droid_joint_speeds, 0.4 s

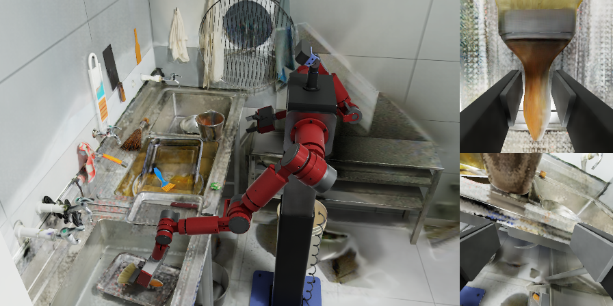R joints 52 -92 77 115 -51 -16 -155, 288 -427 199, 92 1 -39, 13 -95 30, 78. L joints -127 -81 91 -46 -15 64 19, 576 558 50, 34 -7 -94, -19 -98 0, 31. Camera 110 1553 1364, 12 -82 -56, -99 -14 0

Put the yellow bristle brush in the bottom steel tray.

[0.00, 0.00, 0.00, 0.00, 0.00, 0.00, 0.00, 0.00, 0.01, 0.00, -0.03, 0.02, 0.01, -0.02, 0.02, 1.00]
